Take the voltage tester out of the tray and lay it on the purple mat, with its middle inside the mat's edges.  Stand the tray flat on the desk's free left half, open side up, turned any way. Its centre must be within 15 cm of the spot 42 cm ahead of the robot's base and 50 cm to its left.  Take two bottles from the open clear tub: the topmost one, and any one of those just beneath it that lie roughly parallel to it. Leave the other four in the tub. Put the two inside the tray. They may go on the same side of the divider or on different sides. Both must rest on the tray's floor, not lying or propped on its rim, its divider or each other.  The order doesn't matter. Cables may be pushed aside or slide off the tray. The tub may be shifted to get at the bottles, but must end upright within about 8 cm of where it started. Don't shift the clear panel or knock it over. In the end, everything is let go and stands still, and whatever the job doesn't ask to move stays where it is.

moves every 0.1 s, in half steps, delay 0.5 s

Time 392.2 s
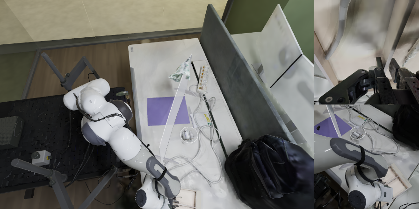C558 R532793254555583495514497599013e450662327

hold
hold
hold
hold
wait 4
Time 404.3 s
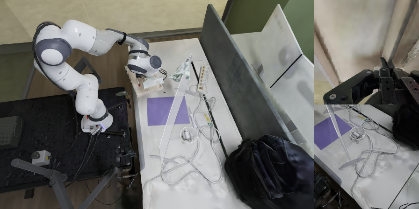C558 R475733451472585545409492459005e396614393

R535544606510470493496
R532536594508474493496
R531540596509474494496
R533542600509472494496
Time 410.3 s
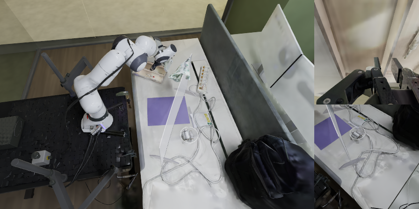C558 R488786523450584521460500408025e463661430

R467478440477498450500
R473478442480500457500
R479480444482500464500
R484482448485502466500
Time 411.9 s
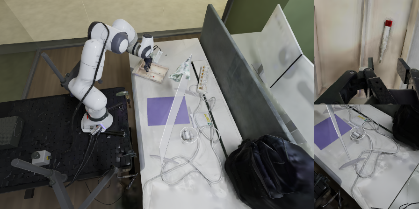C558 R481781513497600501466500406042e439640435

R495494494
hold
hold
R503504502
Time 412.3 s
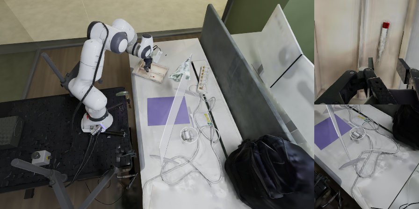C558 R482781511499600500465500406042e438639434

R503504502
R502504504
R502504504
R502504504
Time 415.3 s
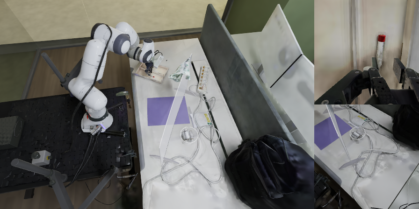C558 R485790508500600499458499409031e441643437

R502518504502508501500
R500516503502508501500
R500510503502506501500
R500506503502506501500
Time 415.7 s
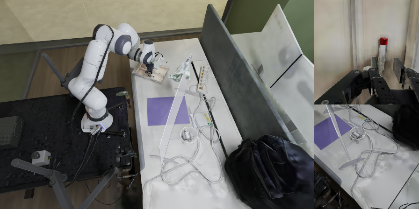C558 R486793508500600499457499410031e442646438

R500502503503506500500
R502500501503506500500
R500500500502506501500
R498500499502506501470
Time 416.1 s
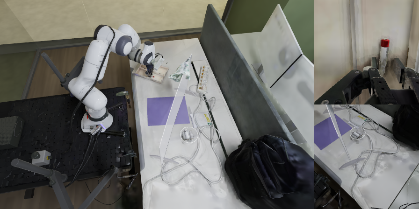C558 R486795508500600499456499410031e443647439

R497500498502504501470
R498500499502502501473
R497500498502502501483
R497500498500500500491
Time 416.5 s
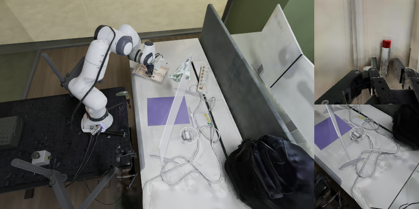C558 R486796509500600499456499410031e443648440

R497500498500500500491
R497500498500500500491
R497500498
R497500498
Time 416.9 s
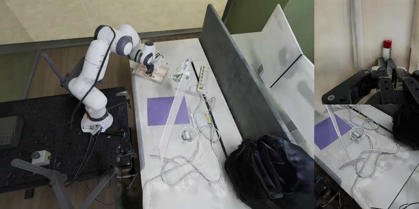C558 R486796509500600500454500411009e443648440

R497500498
R497500498
R497500498
R497500498
R497500498
R497500498
R497500498
R497500498
R497500498
R497500498
R497482498
R497466498
R497442498
R497420498
R498414479499506502491
R498416459498510503491
R501428428496520502491
R509440404496528502491
R510450397496530502491
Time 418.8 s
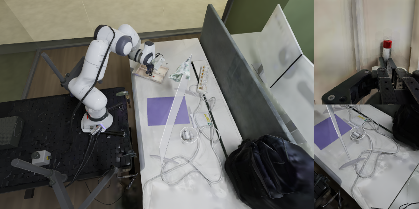C558 R487794509500600501453501412009e443646439

R512456394498532503491
R511458396499534502491
R511460398500536500491
R510466397500536500491
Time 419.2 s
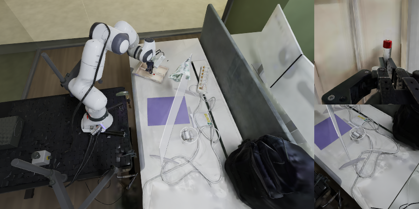C558 R488785506501600501448502414009e440640434

R508468399500536500491
R508472403502534501491
R505476404503536500491
R505480404503536500491
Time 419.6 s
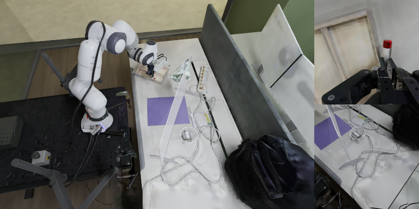C558 R491781491500600499435499424009e438634428

R504482405501536498491
R504486405501536498491
R502488407501536498491
R503490410503534500491
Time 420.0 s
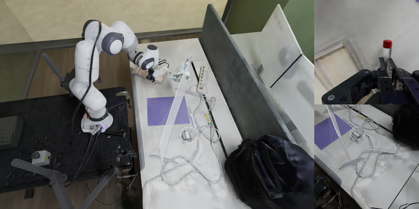C558 R493780477499600499422499438009e437629422

R501494408503534500491
R501496408503536500491
R502496411501534498491
R502498411501534498491
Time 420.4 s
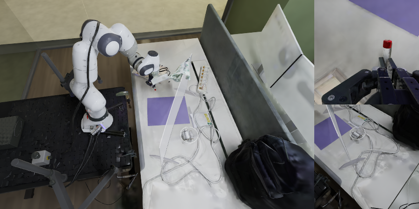C558 R494780462499600499412499453009e436627417

R502500414501534498491
R502502414503534500491
R502504414503536500491e510492460
R505506414503536500491
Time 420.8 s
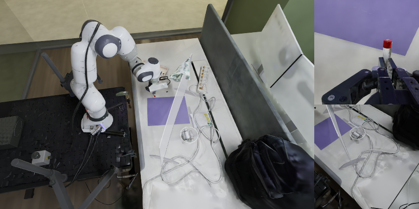C558 R494782448499600499405499470009e436625413

R506506419504534498491
R504510431504530498491
R504512448503524500491
R505512464503518500491
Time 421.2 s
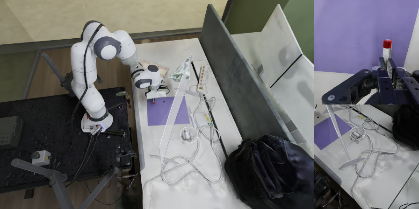C558 R494785433499600498401499488009e438625410

R506520482503510500491
R508524496
R508526503
R510526507
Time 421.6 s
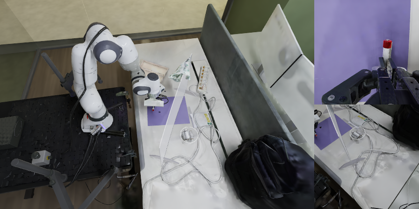C558 R494787419499600499400499506009e440625406

R513524510
R514522511503494500491
R518520513503494500491
R519520514503494500491
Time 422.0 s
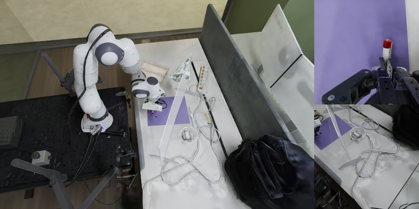C558 R494790414500600499401500515009e443626405

R519516514504494501491
R519510514504494501491
R519506514504494501491
R519502514503494500491
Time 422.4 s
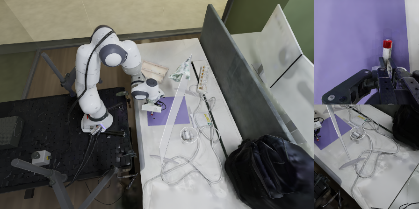C558 R493793413500600498401500515009e446628406

R519500514503494500491
R516500515503494500491
R515500514
R508502509
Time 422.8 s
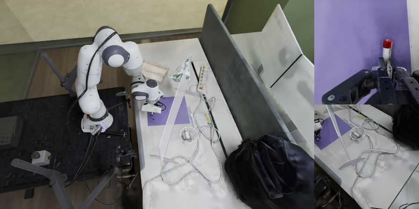C558 R493795414500600498401500515009e448630406

R503502502
hold
hold
R496500499
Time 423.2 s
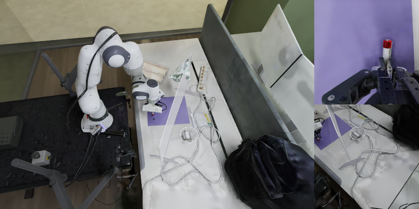C558 R494795415500600499401500514009e449630406

R496498502
R497498500
R497498500
R497498500
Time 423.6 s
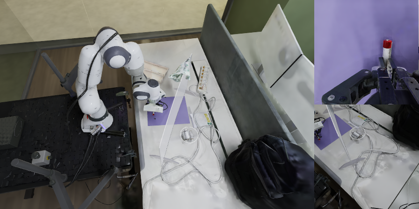C558 R496796415501600500401501512009e450631406

R497498500
R497498500
R497498500
R497498500
R497498500
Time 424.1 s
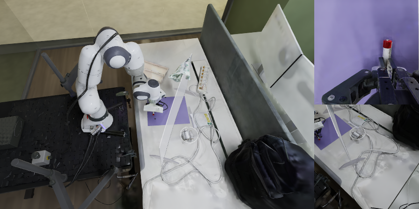C558 R496796415500600500401500513009e450631406

R497498500
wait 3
R497498500500500500521
R497498500500500500521
R497496500500500500520
R500496500501500498511
R502478501
R502462501
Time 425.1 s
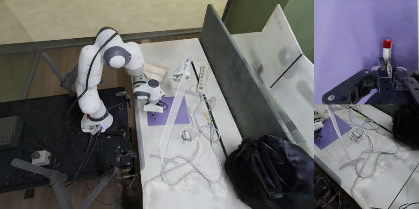C558 R495796415499600500401500513010e450631406

R502422501
R501390498
R499356502504506498500
R495336506507510498500
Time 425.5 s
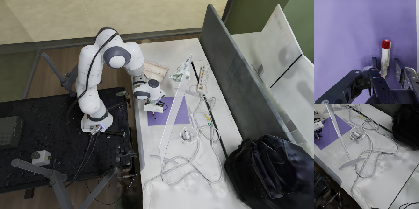C558 R495796415499600500401499513031e449630406

R491326508510514497500
R490322507511516496500
R488324506511518496500
R491326506512518494500
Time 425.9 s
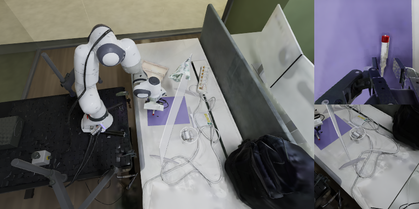C558 R496788416499600500401499512031e441625403

R496330499510520493500
R500332493509522492500
R512334481506526492500
R522332474503528492500
